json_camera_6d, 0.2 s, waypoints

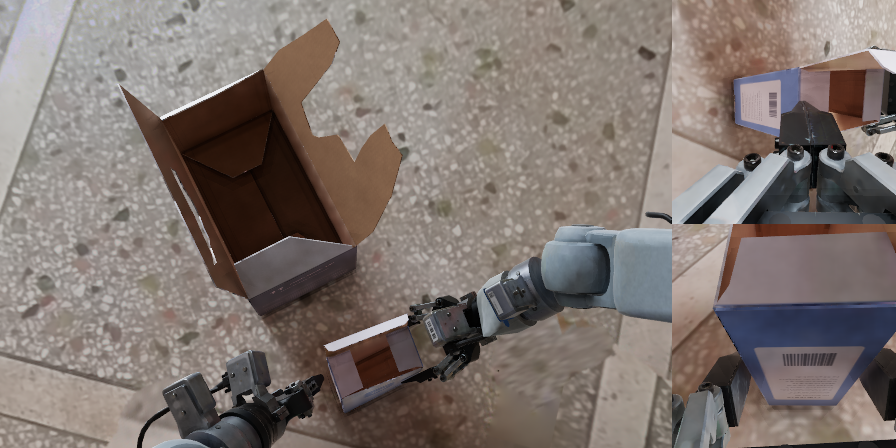R 85 184 1257, -71 45 54, -38 -89 25, 62. L -21 194 1154, 45 -21 87, 75 -43 -50, 0. Camera 1329, 0 -24 -97
{"right": {"position": [0.085, 0.184, 1.257], "rotation": [-0.593, 0.032, -0.804, -0.381, -0.891, 0.246], "gripper": 0.062}, "left": {"position": [-0.021, 0.194, 1.154], "rotation": [-0.481, -0.876, 0.034, 0.752, -0.433, -0.498], "gripper": 0.000}}

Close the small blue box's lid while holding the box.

{"right": {"position": [0.084, 0.183, 1.256], "rotation": [-0.593, 0.032, -0.804, -0.382, -0.891, 0.246], "gripper": 0.055}, "left": {"position": [-0.037, 0.167, 1.144], "rotation": [-0.483, -0.876, 0.024, 0.748, -0.426, -0.508], "gripper": 0.000}}
